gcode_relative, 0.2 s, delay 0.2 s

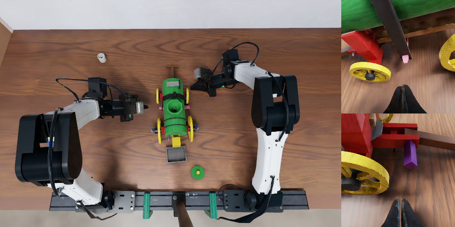R 446 -68 25, 0 86 -52, 100 0 -1, 0. L 336 130 78, 21 -83 -51, -95 -7 -29, 0. Camera 56 27 794, 34 0 -94, 0 -100 0

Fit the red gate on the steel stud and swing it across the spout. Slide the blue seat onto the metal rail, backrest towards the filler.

T1 G91 G1 X0.2 Y0.3 Z0.1 A-0.1 B0.1 C0.0 S0.0
